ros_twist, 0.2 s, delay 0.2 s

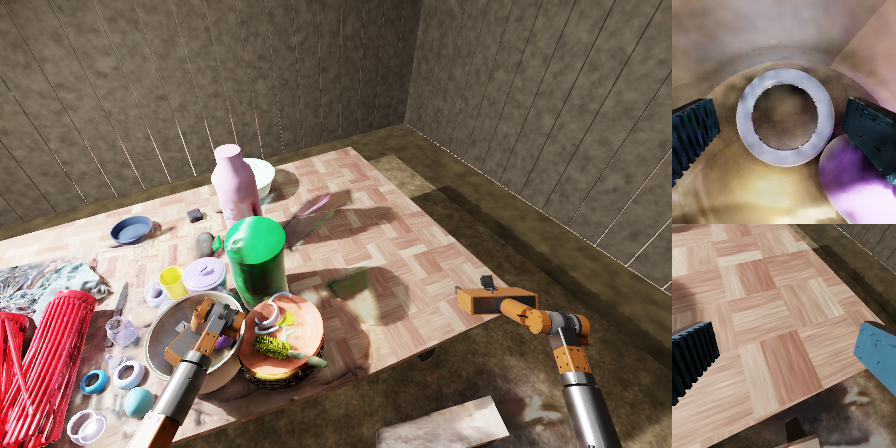R 600 -392 130, 74 0 -68, 2 -100 3, 88. L 477 397 39, 16 41 -90, 89 -45 -5, 84. Base. Camera 58 2 885, 73 0 -68, 1 -100 0

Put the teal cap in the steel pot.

right_twist: {linear: {x: 0.000, y: 0.000, z: 0.000}, angular: {x: 0.00, y: 0.00, z: 0.00}}
right_gripper: {position: 0.088}
left_twist: {linear: {x: -0.042, y: -0.047, z: 0.201}, angular: {x: 0.00, y: 0.06, z: 0.00}}
left_gripper: {position: 0.085}
cmd_vel: {linear: {x: 0.000, y: 0.000}, angular: {z: 0.00}}
